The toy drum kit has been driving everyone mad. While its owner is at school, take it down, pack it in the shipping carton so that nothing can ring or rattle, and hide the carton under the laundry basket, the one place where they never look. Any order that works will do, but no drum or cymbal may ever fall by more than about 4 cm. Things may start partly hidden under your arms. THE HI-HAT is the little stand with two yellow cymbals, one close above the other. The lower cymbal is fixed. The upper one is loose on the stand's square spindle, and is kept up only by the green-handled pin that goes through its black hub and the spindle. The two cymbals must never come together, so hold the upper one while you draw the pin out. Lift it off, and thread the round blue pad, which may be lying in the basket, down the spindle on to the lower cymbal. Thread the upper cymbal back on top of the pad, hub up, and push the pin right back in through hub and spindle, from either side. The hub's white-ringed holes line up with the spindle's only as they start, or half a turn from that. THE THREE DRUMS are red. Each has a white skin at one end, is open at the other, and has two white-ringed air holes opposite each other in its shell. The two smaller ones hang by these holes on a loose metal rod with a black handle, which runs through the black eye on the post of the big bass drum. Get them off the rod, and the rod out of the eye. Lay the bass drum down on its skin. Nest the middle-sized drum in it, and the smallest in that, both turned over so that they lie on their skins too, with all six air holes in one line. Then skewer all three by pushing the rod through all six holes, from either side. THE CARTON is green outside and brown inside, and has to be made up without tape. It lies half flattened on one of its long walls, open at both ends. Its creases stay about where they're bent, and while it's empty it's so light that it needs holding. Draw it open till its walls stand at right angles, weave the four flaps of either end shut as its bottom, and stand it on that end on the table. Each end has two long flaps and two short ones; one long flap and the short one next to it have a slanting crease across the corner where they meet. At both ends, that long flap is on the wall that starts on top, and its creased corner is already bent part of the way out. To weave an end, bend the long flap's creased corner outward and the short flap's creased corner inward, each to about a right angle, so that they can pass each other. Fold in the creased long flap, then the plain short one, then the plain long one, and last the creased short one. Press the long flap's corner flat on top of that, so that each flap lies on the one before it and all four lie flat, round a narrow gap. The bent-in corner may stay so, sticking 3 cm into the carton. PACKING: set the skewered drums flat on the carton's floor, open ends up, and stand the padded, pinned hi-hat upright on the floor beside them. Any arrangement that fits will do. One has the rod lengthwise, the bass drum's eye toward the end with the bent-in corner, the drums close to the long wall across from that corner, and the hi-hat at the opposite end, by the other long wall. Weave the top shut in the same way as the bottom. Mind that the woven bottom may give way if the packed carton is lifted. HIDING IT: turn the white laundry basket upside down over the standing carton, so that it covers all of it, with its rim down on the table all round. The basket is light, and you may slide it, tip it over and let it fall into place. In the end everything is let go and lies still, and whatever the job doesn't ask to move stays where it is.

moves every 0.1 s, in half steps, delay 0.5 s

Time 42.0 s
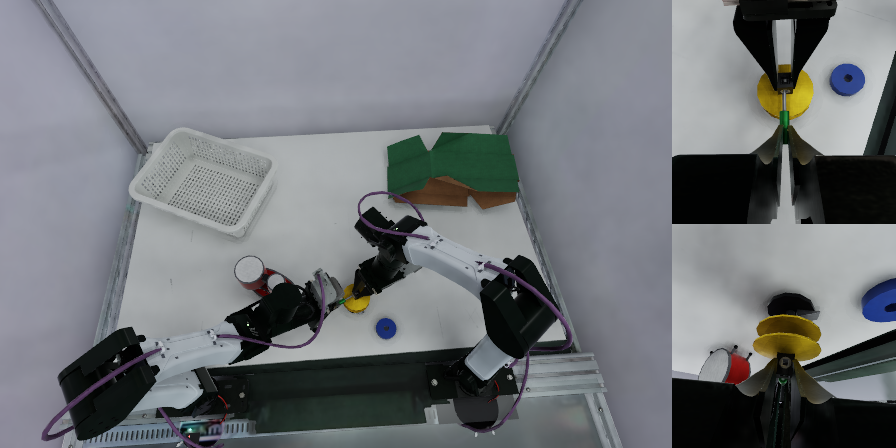C562 R516726321479597489550501413017 L504721315581540544548500412009

R504506498 L462534475493500510492
R502506498 L462534477493500510492
R502504498 L464534477493500510492
R504504498 L462536475493502510492
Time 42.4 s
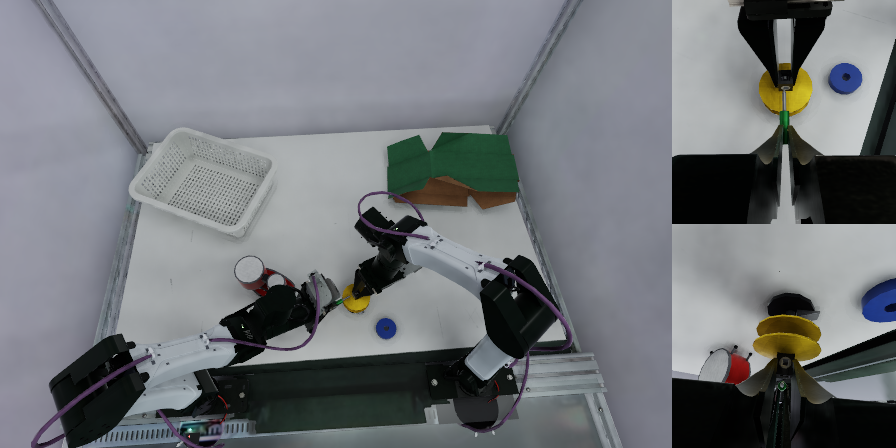C562 R516727321479597489550501413017 L502719314581538544548501412009

R504504500 L462538473493502510492
R504504500 L464538473493502510492
R504504498 L470536476493502510492
R502504498 L475536480493502510492
